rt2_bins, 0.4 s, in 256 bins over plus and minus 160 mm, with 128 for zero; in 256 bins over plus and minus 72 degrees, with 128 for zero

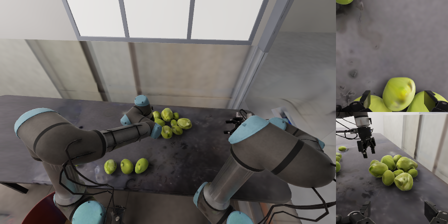R 531 -352 191, 29 83 -47, 95 -32 1, 87. L 543 124 98, 10 -13 -99, 63 78 -4, 88. Camera -102 -17 949, 70 4 -71, 6 -100 1

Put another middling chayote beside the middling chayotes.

0 128 128 128 128 128 128 0 127 128 128 128 128 128 0
